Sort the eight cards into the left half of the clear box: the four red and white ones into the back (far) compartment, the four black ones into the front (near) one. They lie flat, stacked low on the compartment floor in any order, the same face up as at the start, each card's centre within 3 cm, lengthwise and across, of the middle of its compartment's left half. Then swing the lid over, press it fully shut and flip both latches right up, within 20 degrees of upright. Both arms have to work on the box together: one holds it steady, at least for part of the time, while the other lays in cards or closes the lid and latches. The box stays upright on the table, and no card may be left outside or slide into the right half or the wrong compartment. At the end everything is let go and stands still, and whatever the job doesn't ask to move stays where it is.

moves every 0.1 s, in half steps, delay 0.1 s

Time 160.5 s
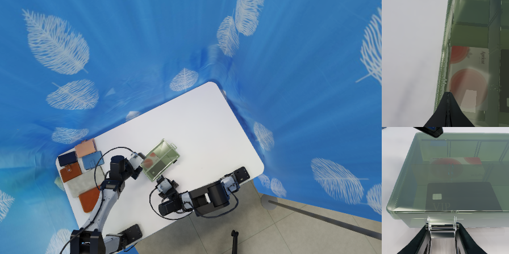C577 R453796250439544565572499569027 L431787271536580548578503437000

R497498501500500500505 L496536472486500504500
L496536472486500504500
L496536472486500504500
L497536470486500504500
L496536472487500502500
L497536470487500502500
L495536469486500504500
L495536469485500503500
L496536472486500504500
R498500496489500491500 L496536472487500502500
R498500492477500480500 L496536472487500502500
R498500487459500467500 L495536469486500504500
R498502483445498459500 L495536469485500503500
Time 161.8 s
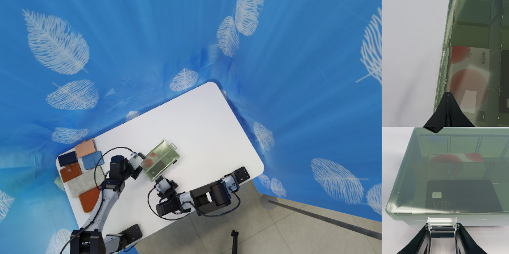C577 R453796250444553563573497568027 L431787272536580548578503437000

R501502482436498455500 L497538470485500503500
R504502481432498453500 L497536470485500503500
R508500482432498453500 L497538470485500503500
R510500483432500453500 L497538470485500503500
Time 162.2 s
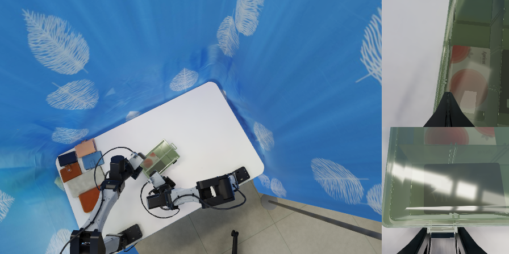C577 R454795249465584542574496568027 L431787272536580548578503437000

R507502483448498462500 L497536470485500503500
R507508483461498472500 L497536470486500501500
R507508488477498484500 L497536470486500504500
R504504489488498493500 L494536471486500504500
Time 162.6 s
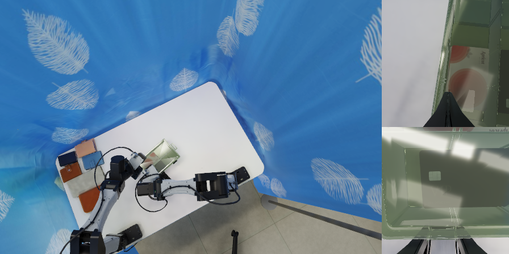C577 R455795248484597518574500567027 L432787271536580548577503437000

R505504491495498497523 L494536471486500504500
R505504491498498496523 L494536471486500504500
R507504492498498496514 L494536471486500504500
R507504492 L494536471486500504500
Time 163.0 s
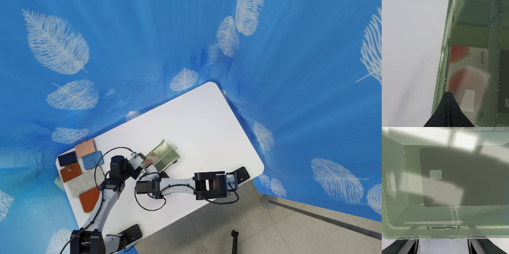C577 R455795247486598515574501567049 L432787271537580548577502437000

R506504494 L494536471486500504500
R506504494 L493536473486498504500
R505504496 L494536471486498504500
R505504496 L494536471486500504500
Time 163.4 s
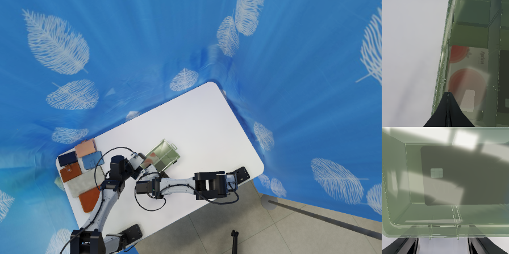C577 R455795247486598514574501567049 L432787271537580548577502437000

R514500488509498505500 L494536471486500504500
R527494479517500515500 L496536472487500502500
R536492479529480506520 L496536472486500504500
R530476485536462498520 L494536471486500504500
R512470503545438487510 L493536473486498504500
R509472512551420477500 L494536471486498504500
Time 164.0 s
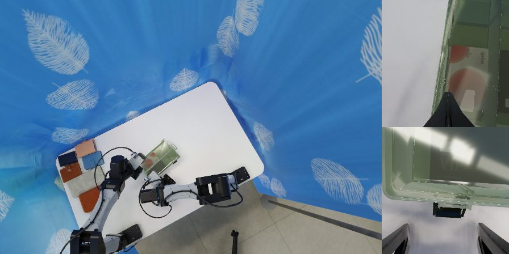C577 R459796242485596522564492576068 L432787271537580548577502437000

R498470515558406476500 L494536471486500504500
R487470513563400479500 L494536471486500504500
R489474514572396484500 L496536472486500504500
R496478519578394490500 L494536471486500504500
